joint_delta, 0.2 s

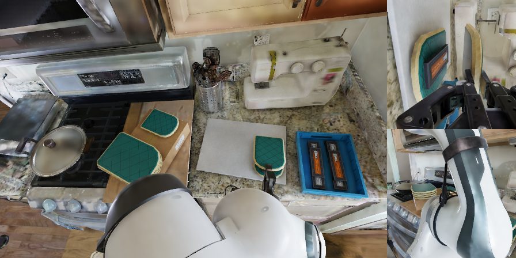R joints -47 23 -9 -146 131 107 -76, 437 -349 98, 97 -15 -20, 19 -6 98, 14. Camera 142 -205 847, 53 16 -83, 7 -99 -15

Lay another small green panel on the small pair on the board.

R496521498511502476478486
